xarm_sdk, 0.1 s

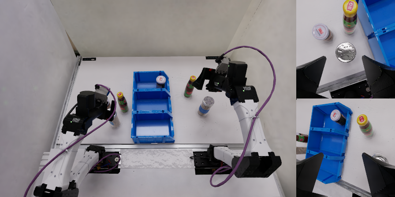R 307 -228 287, 73 40 -54, 18 -89 -42, 89. L 210 250 208, 71 -24 -67, -33 -94 -2, 84. Camera -167 20 950, 51 2 -86, 0 -100 -3
right.set_servo_cartesian([306.9, -227.7, 286.8, -142.6, -46.7, -17.6])
right.set_gripper_position(850)
left.set_servo_cartesian([210.1, 250.3, 208.0, -178.6, -48.2, -20.6])
left.set_gripper_position(808)

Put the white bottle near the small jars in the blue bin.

right.set_servo_cartesian([306.9, -227.7, 287.0, -142.5, -46.8, -17.6])
left.set_servo_cartesian([201.6, 250.9, 189.9, -180.4, -44.8, -19.8])
left.set_gripper_position(823)
